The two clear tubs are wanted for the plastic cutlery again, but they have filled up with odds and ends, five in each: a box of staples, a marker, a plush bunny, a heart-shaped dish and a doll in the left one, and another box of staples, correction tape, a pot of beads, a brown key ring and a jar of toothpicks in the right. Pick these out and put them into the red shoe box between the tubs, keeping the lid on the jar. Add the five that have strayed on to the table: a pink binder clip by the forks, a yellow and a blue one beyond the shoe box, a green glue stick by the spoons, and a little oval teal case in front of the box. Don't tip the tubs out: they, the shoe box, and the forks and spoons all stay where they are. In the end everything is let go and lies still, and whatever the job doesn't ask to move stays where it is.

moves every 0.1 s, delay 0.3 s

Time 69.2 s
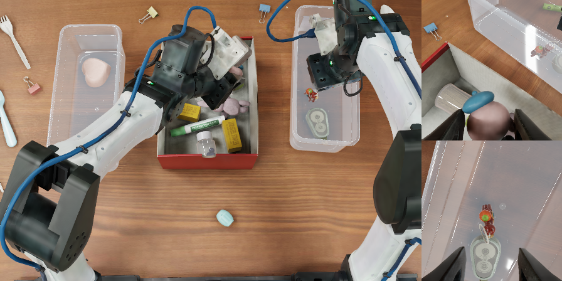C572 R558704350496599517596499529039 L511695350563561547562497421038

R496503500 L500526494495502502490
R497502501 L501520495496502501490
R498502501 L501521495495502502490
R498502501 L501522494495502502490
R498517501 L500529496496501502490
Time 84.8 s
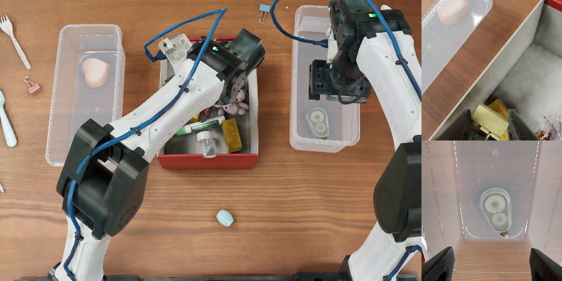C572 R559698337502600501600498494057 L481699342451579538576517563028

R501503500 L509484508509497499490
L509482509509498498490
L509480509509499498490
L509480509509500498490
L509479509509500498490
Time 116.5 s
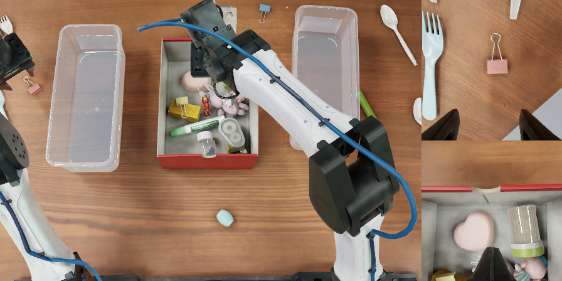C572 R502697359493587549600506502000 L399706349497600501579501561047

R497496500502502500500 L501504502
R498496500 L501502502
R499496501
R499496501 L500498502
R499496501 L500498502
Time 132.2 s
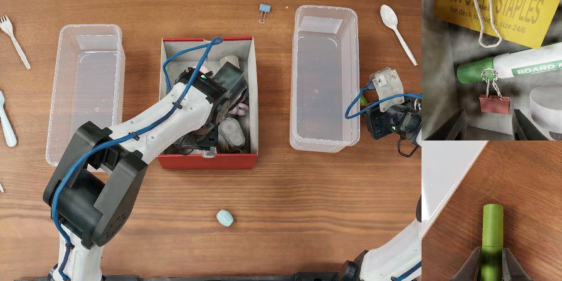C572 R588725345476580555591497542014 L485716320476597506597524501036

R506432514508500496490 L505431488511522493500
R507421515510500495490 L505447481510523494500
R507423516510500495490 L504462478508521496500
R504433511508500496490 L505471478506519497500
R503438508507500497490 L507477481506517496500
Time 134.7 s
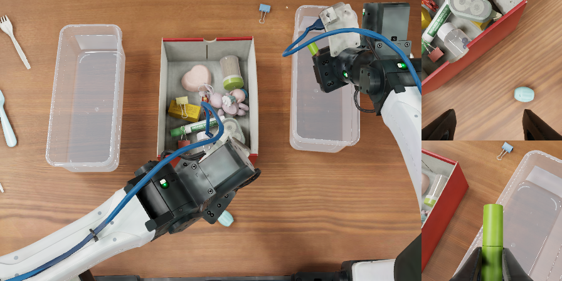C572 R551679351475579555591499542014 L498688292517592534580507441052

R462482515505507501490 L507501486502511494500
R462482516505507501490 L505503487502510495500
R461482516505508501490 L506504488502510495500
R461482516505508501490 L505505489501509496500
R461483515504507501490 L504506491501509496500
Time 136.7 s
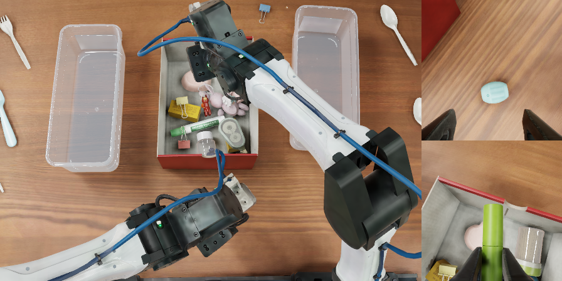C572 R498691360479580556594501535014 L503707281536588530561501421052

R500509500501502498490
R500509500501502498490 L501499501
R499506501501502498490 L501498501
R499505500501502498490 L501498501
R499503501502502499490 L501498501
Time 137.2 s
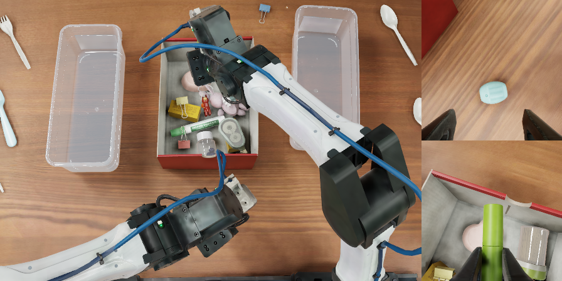C572 R498695360479580556594501534014 L503707281537588529561501421052

R499501501502502499490 L501498501
L500498500
L500498501
L500498501
L500497502
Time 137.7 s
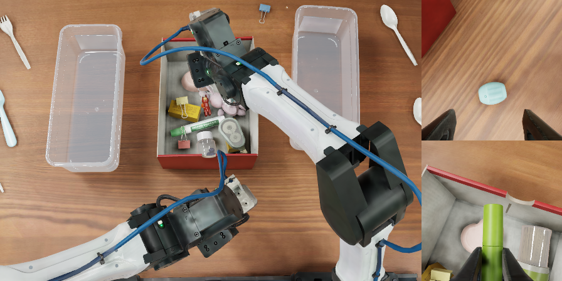C572 R498697360479580556594501534014 L504708281537588528560501420052

L500497502
L500498501
L500498501
L501498500
L500498500
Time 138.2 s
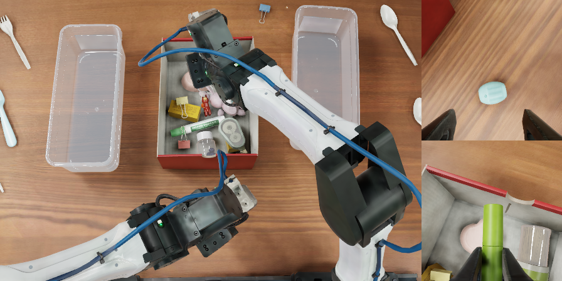C572 R498697360480580557594500533014 L504708281537588528559501419052

hold
hold
hold
hold
hold
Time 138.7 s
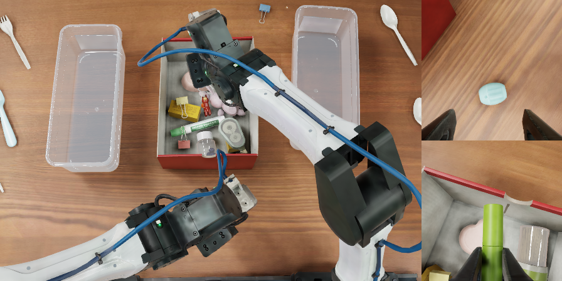C572 R498697360481580557595499532014 L504707281538588528559501419052

R500511501
R501522502
R503535500 L504513501502493498500
R505541498497500498490 L508525501503486495500
R506539499 L505539500502484497500
R506536500 L499548499500484501500
R505523500 L495544501500488503500
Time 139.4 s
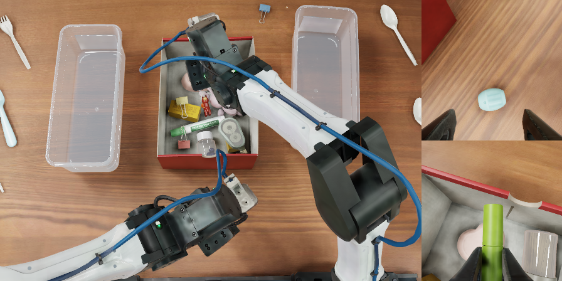C572 R497702361480578559595500532014 L505707281540586530560500420052

R506513499 L494537501500492504500
R505503500 L495524500500496503500
R504500501 L496514498500498503500
R504500501 L497507498500499503500
R504500501 L499505499
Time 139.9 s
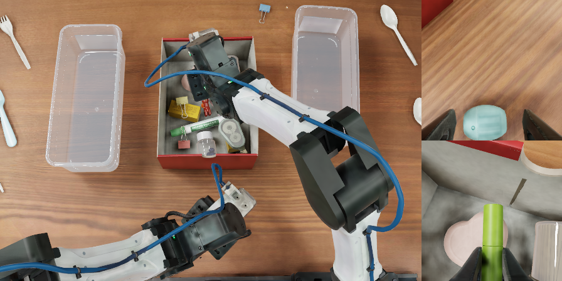C572 R497714361481580557595499532014 L507723282540583538571498430052

R503509502 L499505499
R503519503 L499505499
R502518502 L499504499500499502460
R503515499 L500502500500499501460
R501506499 L501500500500499500467
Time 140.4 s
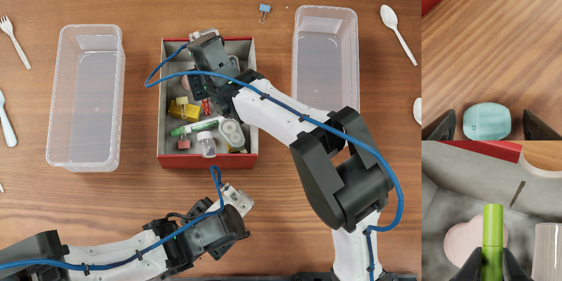C572 R497715361480579558595500532014 L507724282539584538572498430052

R501502500 L501500500500500500467
L501500500500500500467
R501502500500499500514
R501501500500500500513
R500501500500500500510
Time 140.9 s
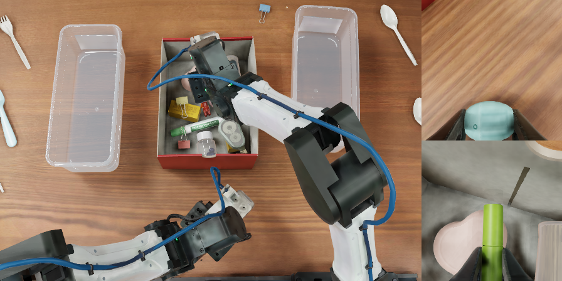C572 R498718361481579558595499532014 L506725281538584538572499431034

hold
hold
hold
L502499501
L503497501
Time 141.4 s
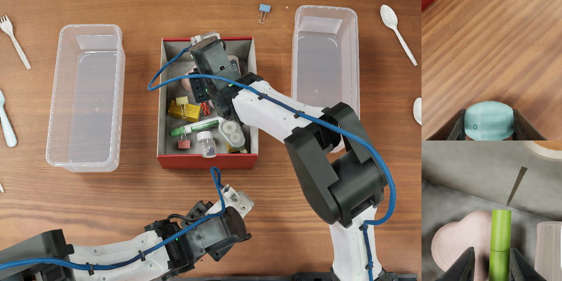C572 R498719361481579558595499532026 L506725281537584539572500431034

R499493502501500501500 L509487504502500496490
R497486505502500502500 L517477507503500492490
R494466509505500503500 L515456506503500492490
R492446513507500505500 L512438504503500492490
R491425511508502506500 L510424504503498490490
R490427512510502507500 L512441505504498490490
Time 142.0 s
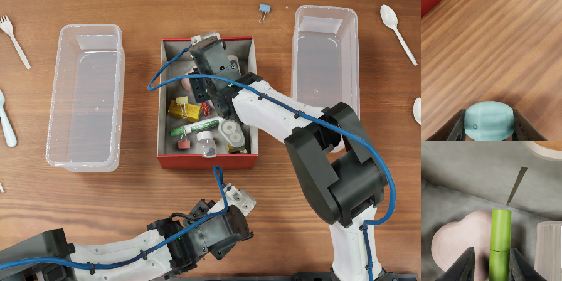C572 R498719361481579558595499532026 L507725282538584539572500431034

R491415510511505507500 L508444503503495492490
R502424513507510505517 L498448508500490497490
R510428518506515503517 L497439517499485496490
R516436529508516504508 L499441531501482493490
R523445535510516504500 L496452539501481493490
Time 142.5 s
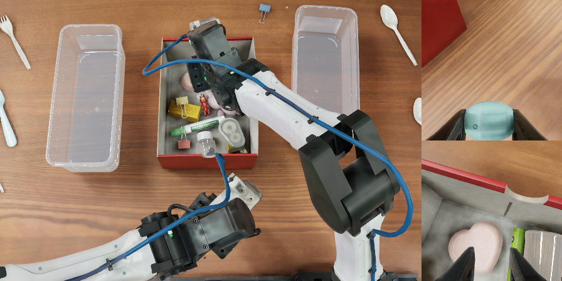C572 R498706362482580558595499531030 L508704281536585539574499433034

R520461527508513504500 L495470530502486495490
R523475527506512502500 L494482531501488496490
R524483529505512501500 L491487536500487497490
R525485535505512501500 L489488545500486497490
R531486538505513501500 L491489545500487497490
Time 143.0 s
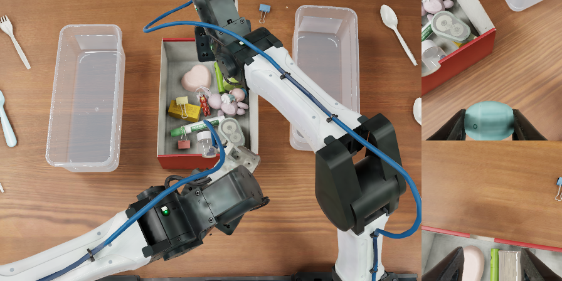C572 R504691371490576564599500516042 L507688290531585544585496447034

R531486538505513500500 L491492544500488497490
R530485537505513500500 L491493544500488496490
R529484536505513500500 L491492544500489496490
R530485536506513500500 L492491544500489496490
R531484536506513500500 L492492544500489496490
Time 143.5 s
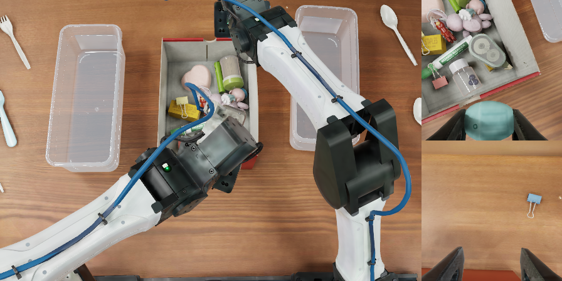C572 R514691383497575567600500504042 L503686305522585548593496463034

R530488536505513500500 L490500541499488497490
R529491536505513500500 L488508538498487497490
R525502532505512500500 L489518530498486497490
R521512527503510500500 L491522525499486497490
R514507517503507500500 L494514515500490497490
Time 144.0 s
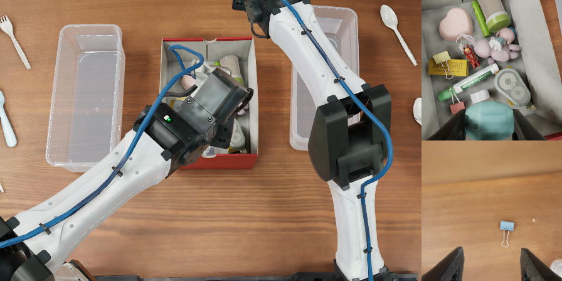C572 R525690397507573568599499490042 L499687322515586549598495479034

R508507512502505500500 L493509509500493498490
R505504510503505500500 L493505506501494498490
R504505512504504500500 L492507505501495499490
R504503510504504500500 L492509503500495500490
R504501509503504500500 L490509502499496501490
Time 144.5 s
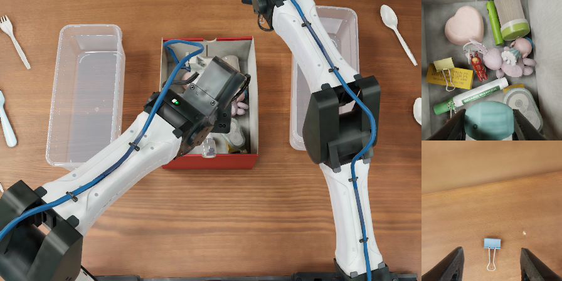C572 R532700406514573567598498481042 L498695330510587548599493493034

R504498507503504500500 L490507502500497501490
R504498508503503500500 L491505502
R504496507504503500500 L491504502
R504495507504503500500 L491504501
R504497506503503500500 L492502501
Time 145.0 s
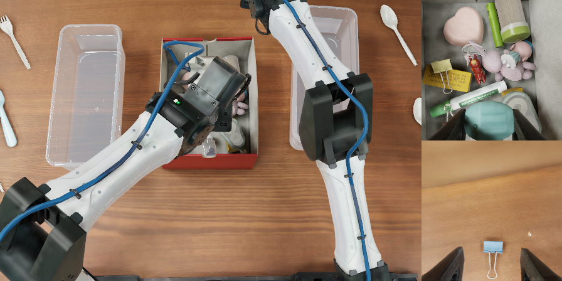C572 R532706407515574566598498480042 L498696330510587549599491495034

R504499504502503499500 L495500501
R504500504502503499500 L498498501
R504499504502503499500 L499497501
R504497504502503500500 L500497500
R504496503502503500500 L500497500
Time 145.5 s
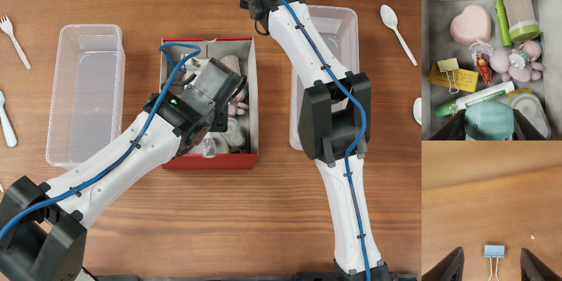C572 R532708408515573567598498480042 L496698331508587548600493497034

R504494503502503500500 L500497500
R504493504502503500500 L500497500
R504493503502503500500 L500497500
R504493504502503500500 L500497500
R503492503502502500500 L500497500
R502492503 L500497500
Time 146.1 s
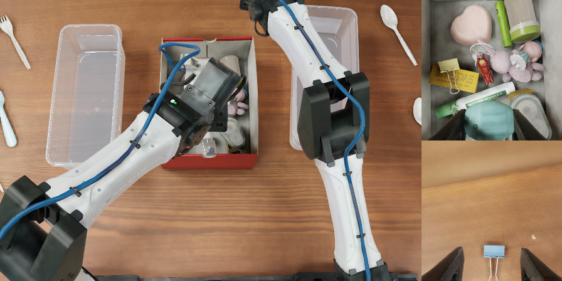C572 R532709408515573567598498480042 L496698331508587548600493497034

R501495501 L500497500
R500496501
hold
hold
hold
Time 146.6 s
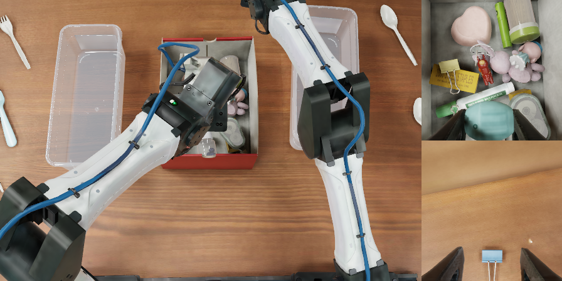C572 R533707409517572568598498478042 L496697331508587549600492497034

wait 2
R500513501 L501511500
R500526502 L500521500
R501541501 L499531499
R502557496497500499500 L499537498497500501490
R503559493495500498500 L499541498497500502490
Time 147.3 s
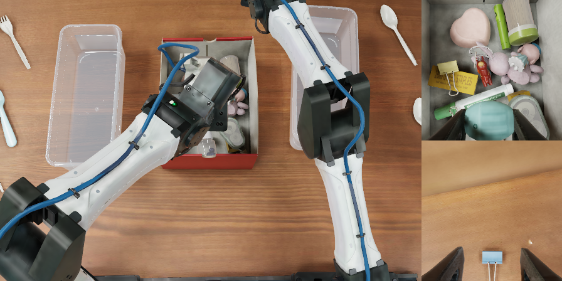C572 R533707410516570569597499478042 L496698331509586550600491497034

R503553492495500498500 L499546497496500503490
R503534493496500499500 L498538495495500503490
R503519494 L498526496495500503490
R502511495 L500516498496501502490
R502510496 L501514499497500502490
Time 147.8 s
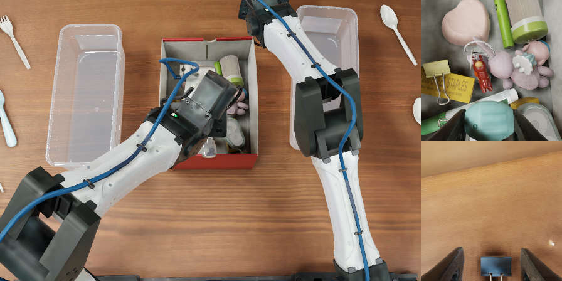C572 R533722411516570569597499477042 L496708332510585552599490497034

R502511496 L501514499497500502490
R502509496 L501514499497500502490
R501510497 L502520499
R500508499 L502523500
R500506499 L500519498
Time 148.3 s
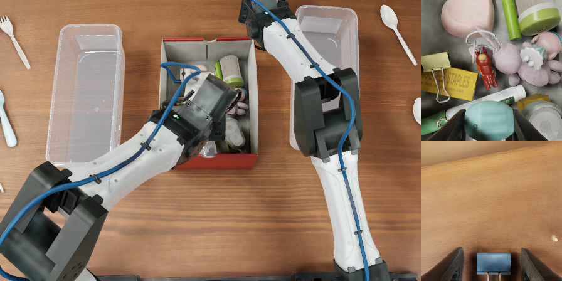C572 R533724411517571569597499477042 L496710331509586551600491497034

R500506499 L498514494497501501490
R500506498499499500460 L499506496498500501514
R500506498499499499460 L500504497499501500513
R500507497498499499477 L500504498499501500511
R500506497498500499476 L500504497
